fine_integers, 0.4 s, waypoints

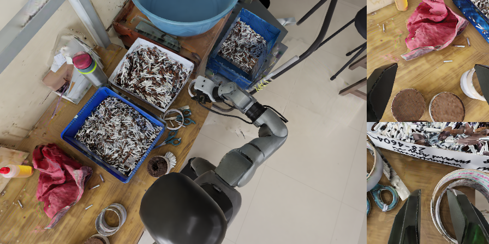R 258 -306 56, 68 29 -67, 39 -92 -1, 25. L 214 365 205, 71 -34 -62, -39 -92 5, 82. Camera 92 -36 794, 16 -20 -97, -75 -66 1
25751,-30555,5593,-26764,-5364,-11790,2519,21447,36457,20473,25974,-5044,12478,8169

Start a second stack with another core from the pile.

26074,-30324,4123,-26800,-5240,-11720,0,21450,36437,20478,25974,-5056,12476,8180
